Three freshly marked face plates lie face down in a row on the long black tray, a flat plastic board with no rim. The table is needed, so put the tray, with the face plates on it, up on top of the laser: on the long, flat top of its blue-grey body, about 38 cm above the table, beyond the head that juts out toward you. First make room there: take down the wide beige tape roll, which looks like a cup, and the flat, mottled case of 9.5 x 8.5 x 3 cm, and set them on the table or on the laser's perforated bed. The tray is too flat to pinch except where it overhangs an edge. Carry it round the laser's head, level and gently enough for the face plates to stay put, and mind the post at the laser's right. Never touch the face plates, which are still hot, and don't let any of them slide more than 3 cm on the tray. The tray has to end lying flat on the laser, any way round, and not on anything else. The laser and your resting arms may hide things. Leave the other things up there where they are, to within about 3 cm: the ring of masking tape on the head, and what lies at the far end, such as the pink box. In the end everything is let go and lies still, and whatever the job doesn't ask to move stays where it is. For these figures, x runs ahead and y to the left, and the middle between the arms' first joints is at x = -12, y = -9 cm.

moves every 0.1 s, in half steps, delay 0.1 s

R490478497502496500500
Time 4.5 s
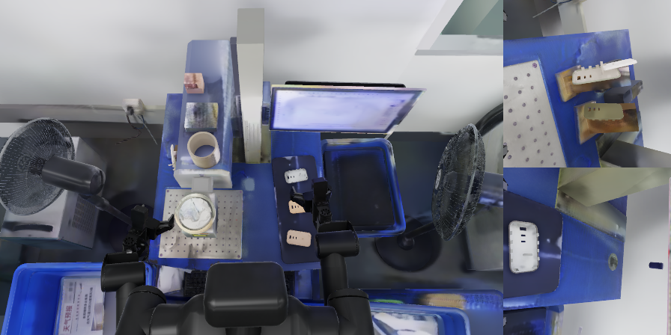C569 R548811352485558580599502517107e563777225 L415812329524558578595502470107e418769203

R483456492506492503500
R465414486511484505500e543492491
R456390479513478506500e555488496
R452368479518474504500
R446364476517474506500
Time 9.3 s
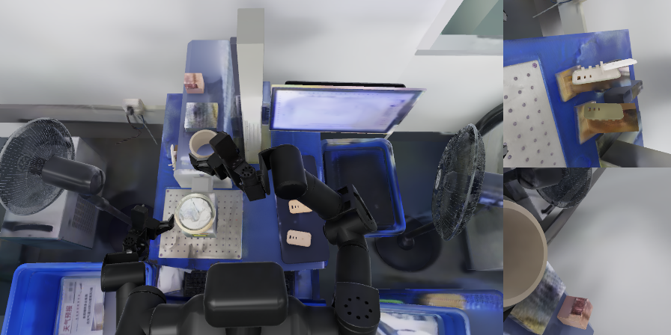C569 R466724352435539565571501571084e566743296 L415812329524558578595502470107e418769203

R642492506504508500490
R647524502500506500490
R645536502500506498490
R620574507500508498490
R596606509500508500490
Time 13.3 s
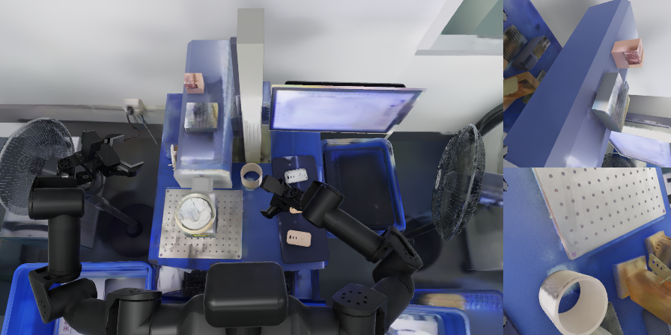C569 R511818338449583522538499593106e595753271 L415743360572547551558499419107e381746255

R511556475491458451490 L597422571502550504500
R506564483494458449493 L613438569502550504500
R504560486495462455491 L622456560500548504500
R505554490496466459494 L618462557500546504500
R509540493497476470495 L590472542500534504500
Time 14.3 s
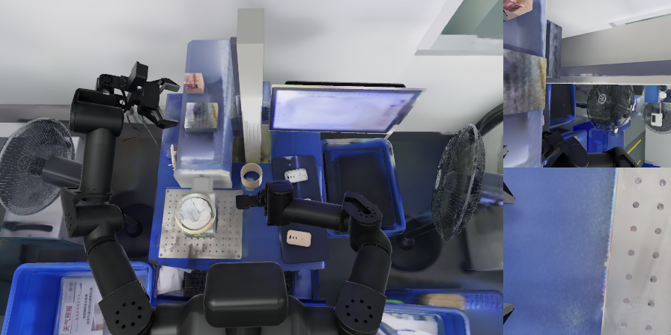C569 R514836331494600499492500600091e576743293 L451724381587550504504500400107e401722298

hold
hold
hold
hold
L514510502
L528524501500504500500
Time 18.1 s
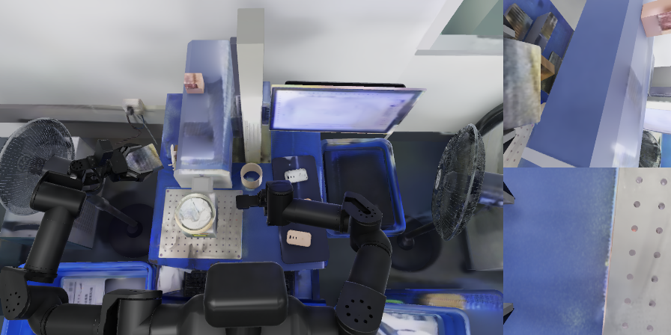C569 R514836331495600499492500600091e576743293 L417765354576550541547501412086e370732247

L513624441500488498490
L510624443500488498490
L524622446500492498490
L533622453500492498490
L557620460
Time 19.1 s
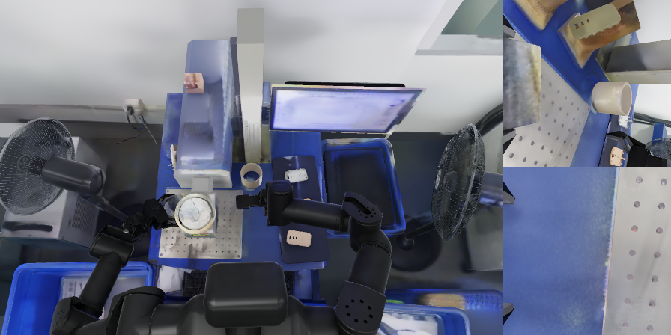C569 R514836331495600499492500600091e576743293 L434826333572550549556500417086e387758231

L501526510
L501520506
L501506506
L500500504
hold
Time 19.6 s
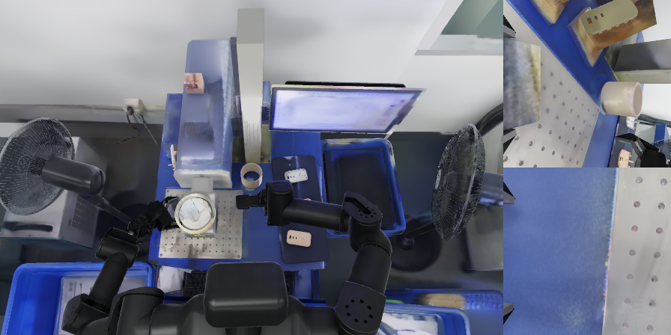C569 R514836331495600499492500600091e576743293 L434832334572549549556500417086e391762233

hold
R504504500
R506510501
R508514501
R506510501
R506510501
R508512501
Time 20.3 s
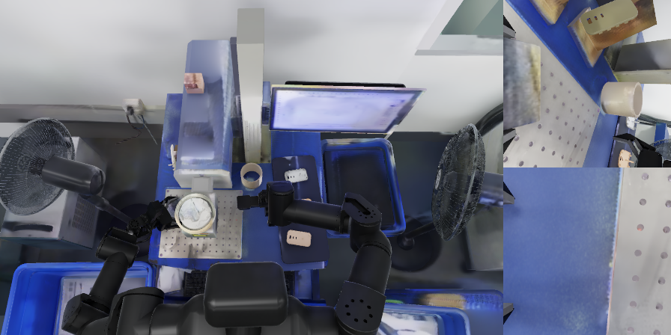C569 R515838331495600499492500600091e576744293 L434832334572549549556501417086e391762234

R510514501
R508510501
R504508500
R502508500
R502508500
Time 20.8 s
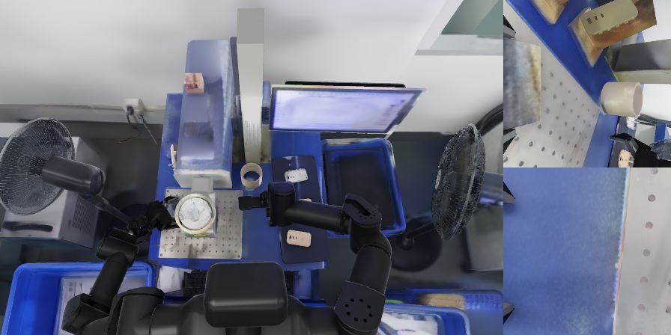C569 R516841331495600499492500600091e576745292 L434832334572549549556501417086e391762234

R500500500
R500500500
R500498500
R500496500
hold
hold
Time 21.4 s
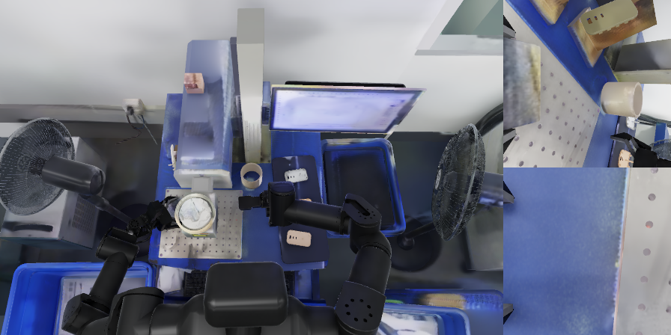C569 R516841331495600499492500600091e576745292 L434832334572549549556501417086e391762234

hold
hold
R510498501 L500498500500500500521
R518500502 L500498500500500500521
R526500503 L494482497500500500519
R526500501 L489468493500500500506
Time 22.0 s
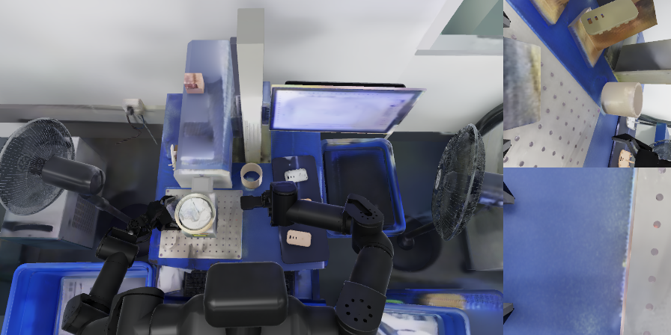C569 R518841331495600499492500600091e578744292 L434831334572550549556500417103e390761233

R532500504 L475446485
R534500504 L468432476
R538500504 L457434471
R536500502 L452442464
R534500502 L455458467
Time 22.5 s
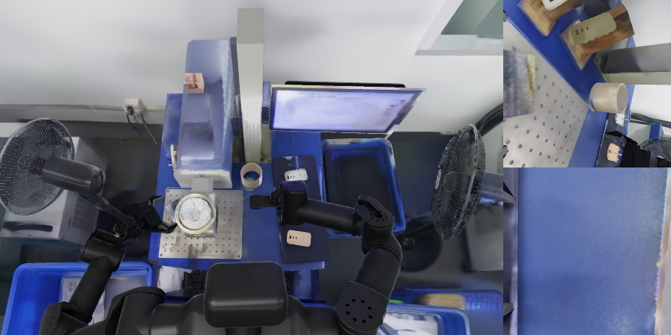C569 R526841332495600499492500600091e584742290 L426818329572549549557500418107e382752227

R532500502 L465470474
R518500502 L484486484
R506500501 L494494495
L502496500
L502496500
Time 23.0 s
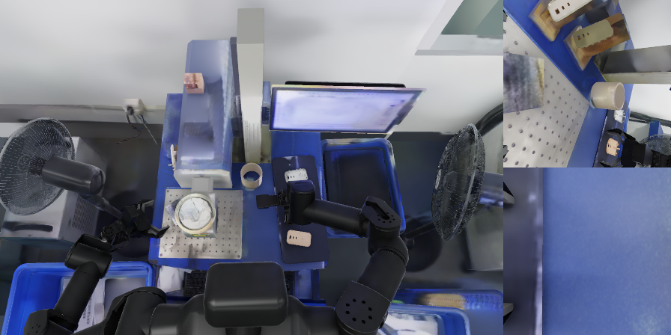C569 R531841332495600499492500600091e587741289 L421813325571550549557500418107e377745223

L500496500
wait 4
R484490498
R466480496
R434482495
R416492495
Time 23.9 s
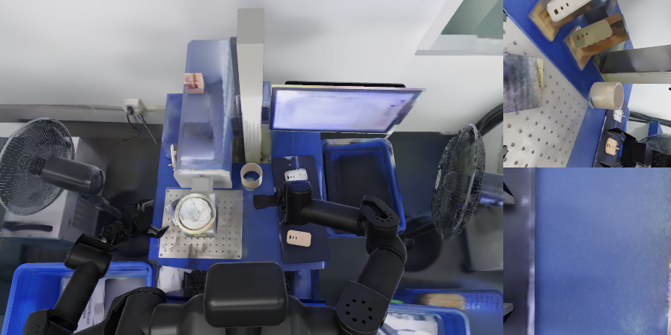C569 R527839332495600499492500600091e585741290 L421813325572550549556501417107e377745223

R430508494
R458518495
R486520498
R494518499
R498512500
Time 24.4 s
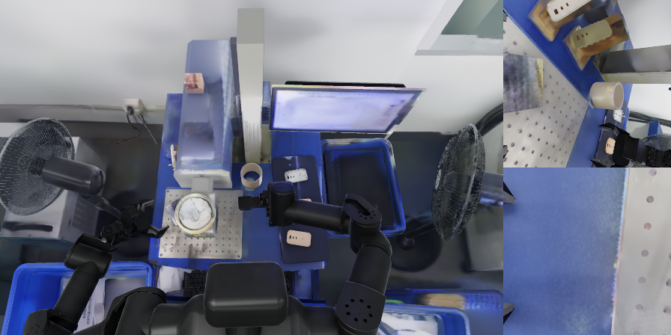C569 R516840331495600499492500600091e576745292 L421813325572550549556501417107e377745223

R498506498
R498506496
R498506496
R498506496
R498506496
R498504496
R498504496
R496496496
R494488495
R478490496
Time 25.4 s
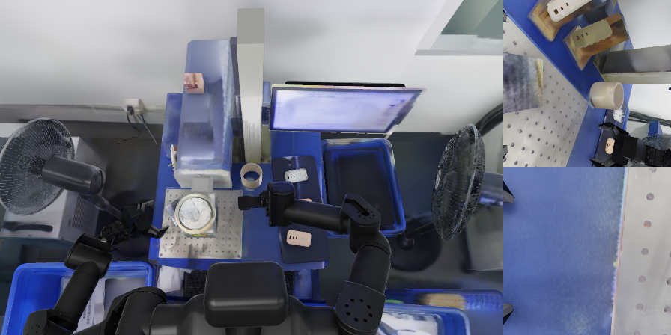C569 R515840331495600499492500600092e576745292 L421813325572550549556501417107e377745223

R464496498
R466504498
R482510498
R494514499
R494514497
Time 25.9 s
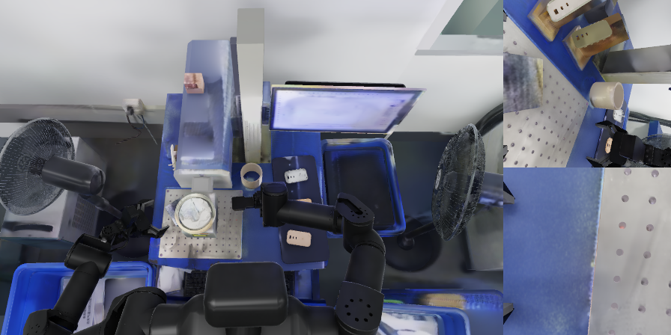C569 R510841331495600499492500600091e572746293 L421813325572550549556501417107e377745223

R498510500
R500504500
hold
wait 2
R506500499
R512504499
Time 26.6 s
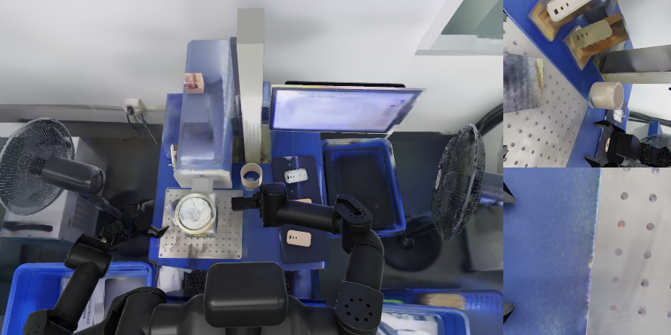C569 R510842331495600499492500600091e571747293 L421813325572550549556501417107e377745223

R520508500
R526510501
R530510501
R538508500
R544502499
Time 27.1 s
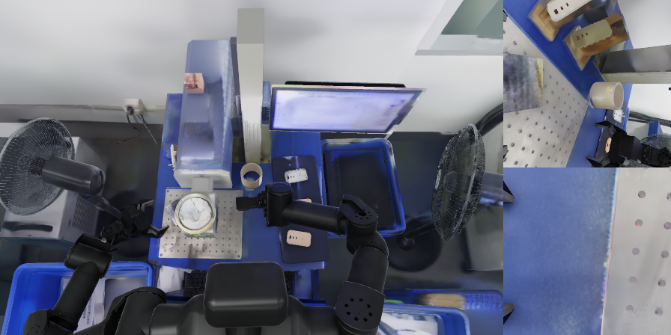C569 R514843331493600500491500600092e575746292 L421813325572550549556501417107e377745223

R548504499
R530504499e519498494
R546508501e529496489
R544512501
R528506497
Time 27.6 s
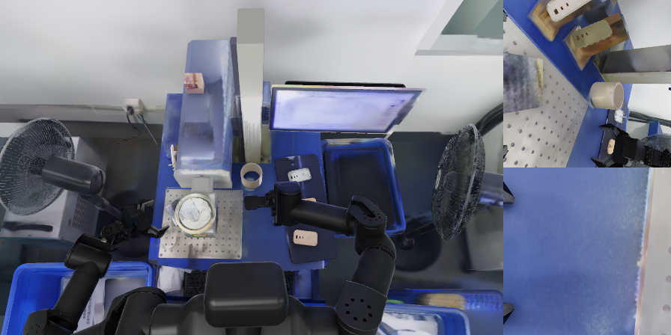C569 R521842332494600500491500600092e580745291 L421813325572550549556501417107e377745223

R527500497
R525500497
R518500498
R518504498
R514504500
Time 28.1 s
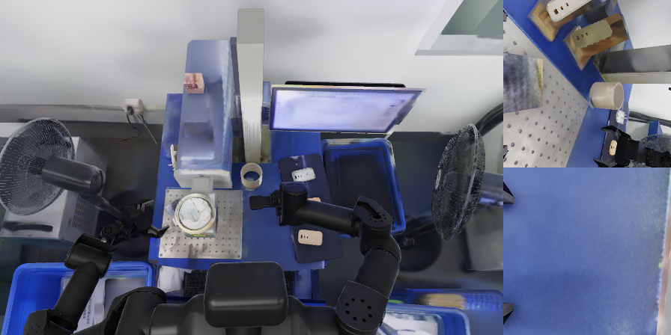C569 R526842332494600500492500600091e583744290 L421813325572550549556501417107e377745223

R514504500
R516504500
R514504498
R510504497
R506504497
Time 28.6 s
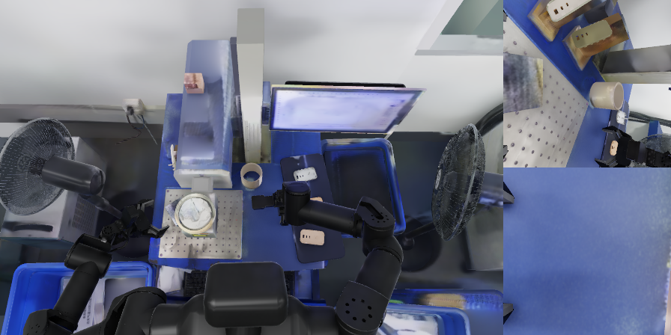C569 R527842332494600500492500600091e584743289 L421813325572550549556501417107e377745223

R506504497
R500500500
hold
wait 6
R494482497500500502500
R489462495
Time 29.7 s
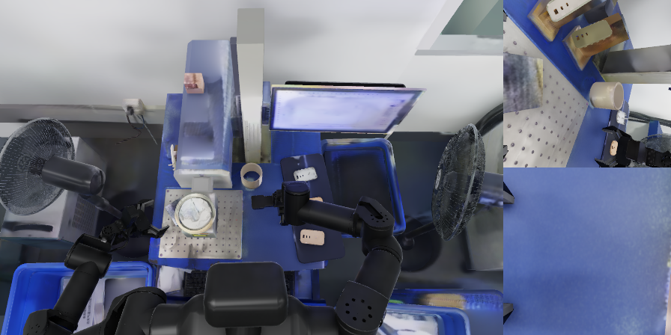C569 R527842332495600499492500600091e585743289 L421813325572550549556501417106e377745223

R497428470512498503500
R510406445522496504500
R525402420529494507500
R530404415535494510500
R548436409545492511490
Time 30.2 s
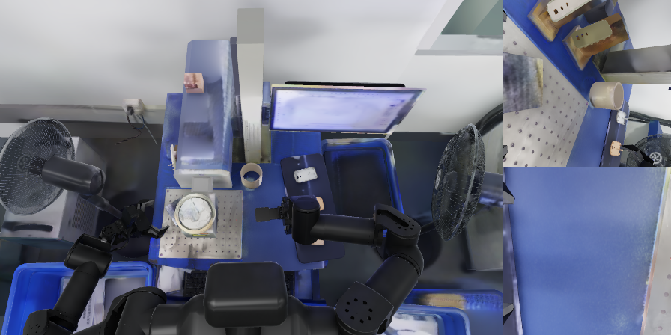C569 R531823321492598516491483598091e599737281 L421813325572550549556501417106e377745223

R560464414553490514490
R575490406551492512485
R576500410551492512490
R576506410551492512486
R580508410549494509491
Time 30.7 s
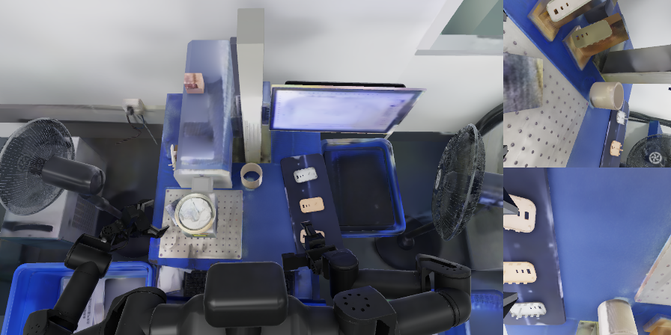C569 R546814305478575563489434575074e621728251 L421813325572550549556501417106e377745223

R584510413551494510486
R584508417551494510490
R586510417551494508486
R581506420553492508491
R576536430547492509486
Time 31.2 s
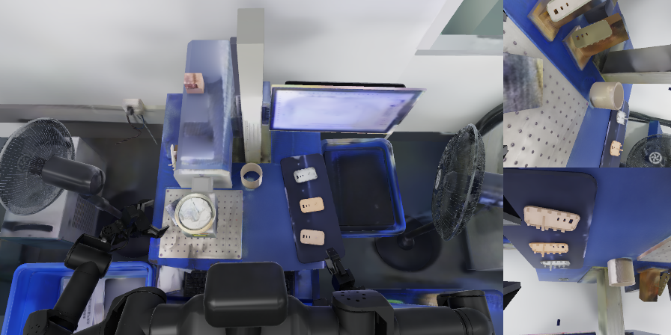C569 R566813286468531590495405531054e624724237 L421813325572550549556501417106e377745223

R575564440543494509490
R560594462530494503489
R547614479518496502493e440612463
R531588493510498501494e446584446
R531566489506504499500
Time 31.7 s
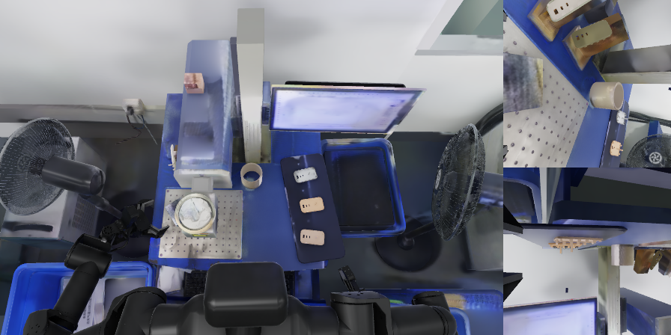C569 R581831277462501593500400502038e615745236 L421813325572550549556501417106e377745223

R517534492
R504510498
hold
hold
hold
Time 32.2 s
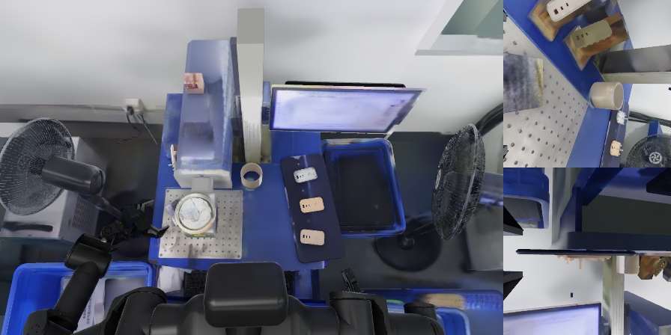C569 R584837276464500593499400500036e610752230 L421813325572550549556501417106e377745223

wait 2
R494500515
R491502531
R484500551
R481500558
R479498560e498502502
R478496558e498502498
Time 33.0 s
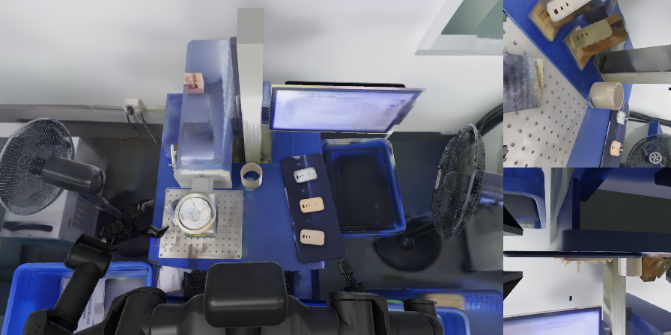C569 R581838285463500593499400500036e609752232 L421813325572550549556501417106e377745223

R485496547
R486498539
R489498525500498500464
R494496513500498502463
R500498504500500500475
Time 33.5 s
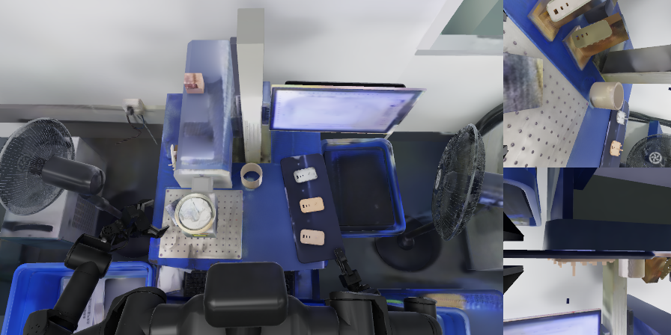C569 R577838294463500593500400500016e609753233 L421813325572550549556501417106e377745223

R502500502500500500493e499500490
R500500500500500500493e499502490
R502500500500502500493
hold
hold
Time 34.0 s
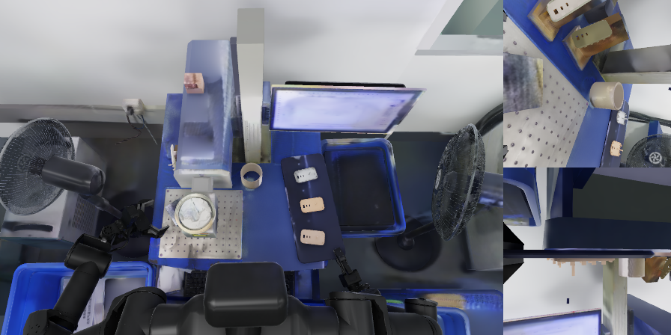C569 R577838294463500593500400500007e609753232 L421813325572550549556501417106e377745223

hold
hold
hold
R498490496
R499482492
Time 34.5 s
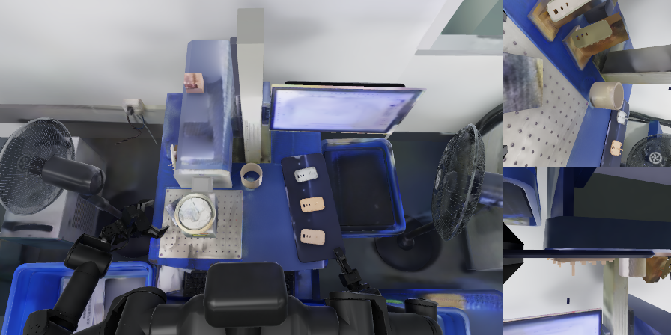C569 R577837295463500593500400500007e609752232 L421813325572550549556501417106e377745223

R503468488
R501458488
R501462490
R501472492
R502486496e508488487
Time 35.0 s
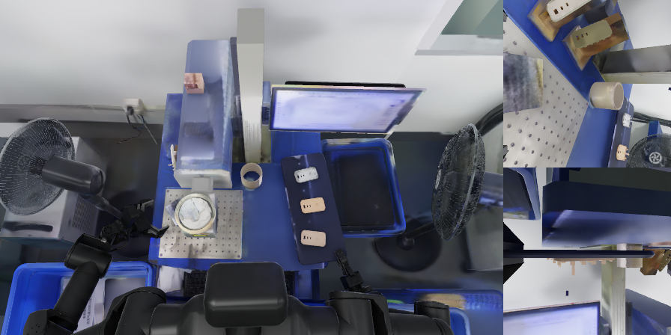C569 R577830292463500593500400500007e614746231 L421813325572550549556501417106e377745223

R504494498e501496488
R504498498
hold
hold
hold
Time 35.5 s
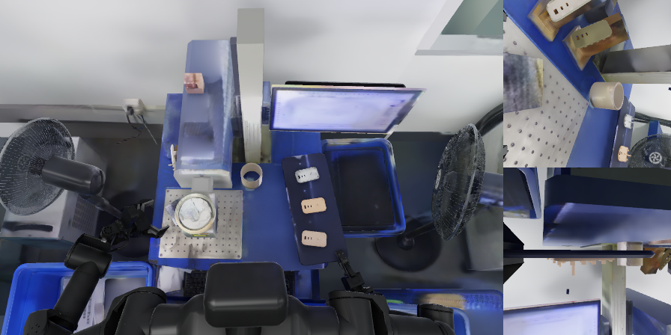C569 R577829291463500593500400500007e615744229 L421813325572550549556501417106e377745223

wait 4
R508488503500494500493
R515474506500488500493
R531456511500480498493
R535444512500476500493
R543438515500474498493
R541436515502474498493
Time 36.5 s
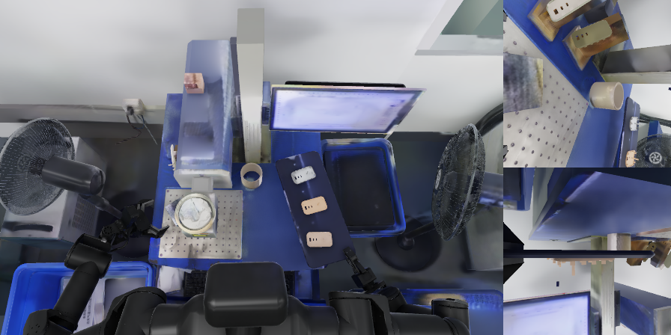C569 R583820293449500586500400501007e620735232 L421813325572550549556501417106e377745223

R541436515502474500493
R542438517500474498493
R544434519502474498493
R542428521502474498493
R538420522502476498493
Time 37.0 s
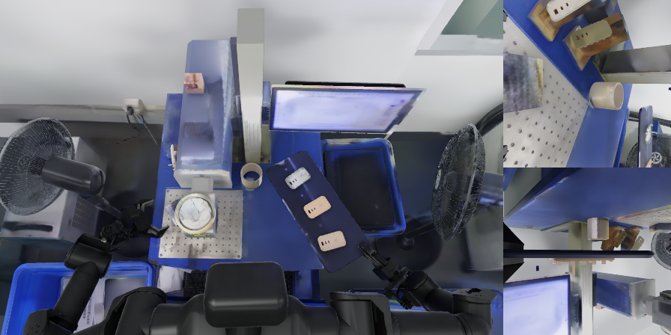C569 R592804295429500571501400501007e625721236 L421813325572550549556501417106e377745223

R536414524502476498493
R527402527502474498493
R523392531502476498493
R510378533504478498493
R498372532504478500493
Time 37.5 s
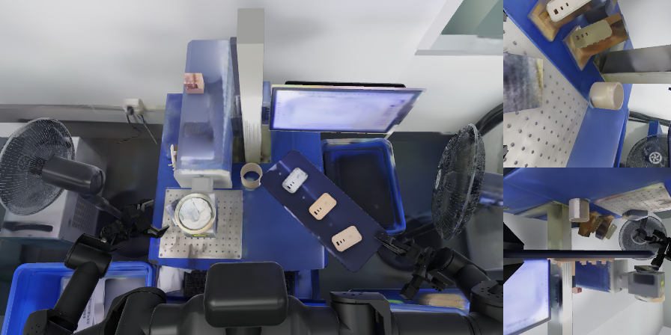C569 R598781300415501553500400502007e627708238 L421813325572550549556501417106e377745223

R490366533504480500493
R488366535504482500493
R484368532504480500493
R480368532504480500493e493456505
R462374536504482500493e495464506
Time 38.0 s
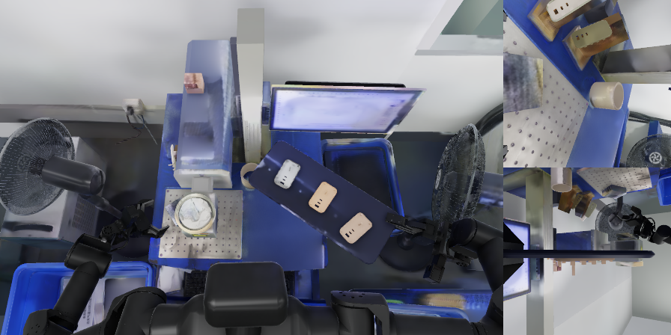C569 R596749307407500537500400501007e627695238 L421813325572550549556501417106e377745223

R446386534502484498493
R416410535502486500493
R398426535504488500493
R380458529502490502493
R374480526502494502493
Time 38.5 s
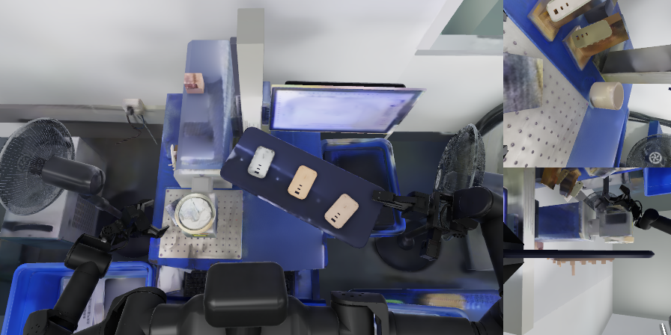C569 R577726316403501526499400500007e626692240 L421813325572550549556501417106e377745223

R371498522
R371500520
R379502519500496504493
R422498512e501616506
R420490515501498506493
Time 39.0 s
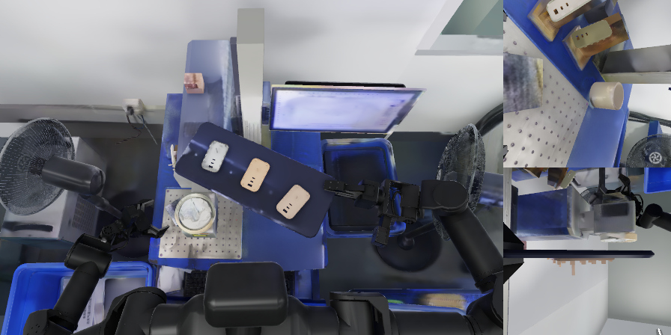C569 R547727322403502523498400500007e626705244 L421813325572550549556501417106e377745223

R397494537
R378492547501496506493
R390492568503498506493
R398498581504498504493
R413504597
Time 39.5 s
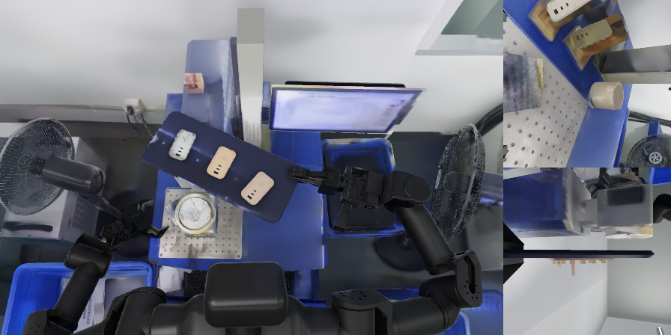C569 R522729334403501522499400500007e617734256 L421813325572550549556501417106e377745223

R420506602
R447526575
R467546545
R488546519
R495534506
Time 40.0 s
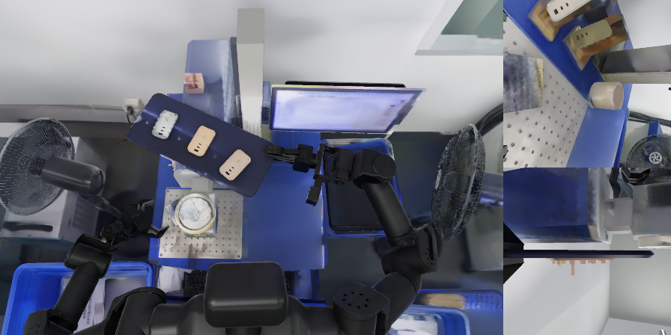C569 R509737352403501522499400499007e601745274 L421813325572550549556501417106e377745223

R500524500
R498520500
R498510500
R500504500
hold
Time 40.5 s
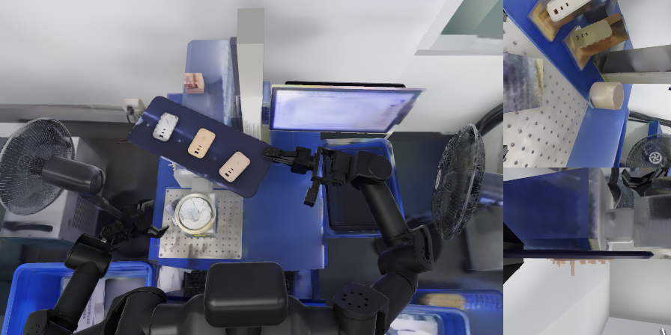C569 R508741352403500522500400499007e599746274 L421813325572550549556501417106e377745223

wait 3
R502502500498500500540
R502502500500500500540
R523502494500500500540
R545502489500500500531
R578500484500502500540
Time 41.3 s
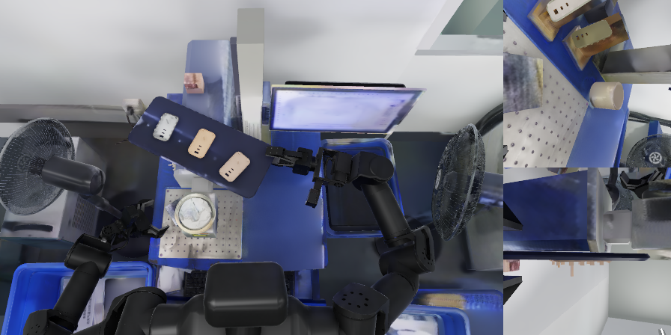C569 R511742351402500522500400499050e601746273 L421813325572550549556501417106e377745223

R597500481500502500537
R588500484498502500538
R568502489498502500524
R535502494500500500513
R512502499
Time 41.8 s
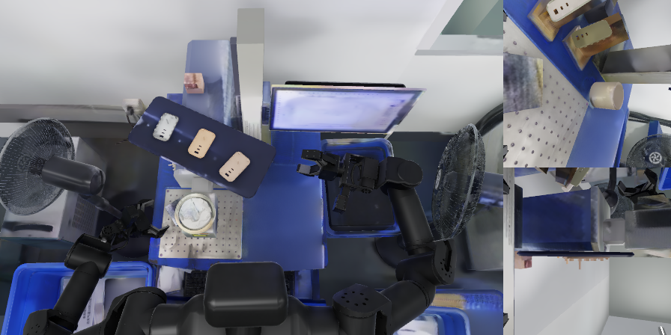C569 R529742347403500522500400500105e609741267 L421813325572550549556501417106e377745223

hold
hold
hold
hold
hold
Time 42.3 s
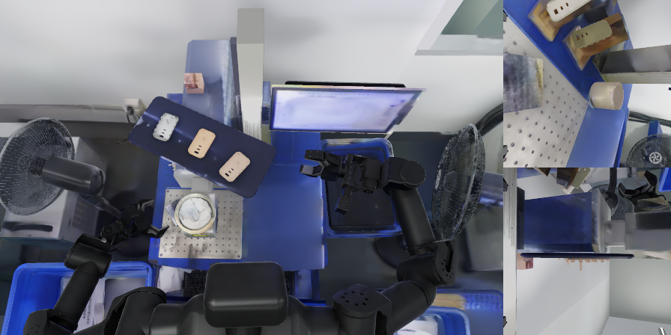C569 R530742347403500522500400500106e609740267 L421813325572550549556501417106e377745223

hold
hold
hold
hold
hold
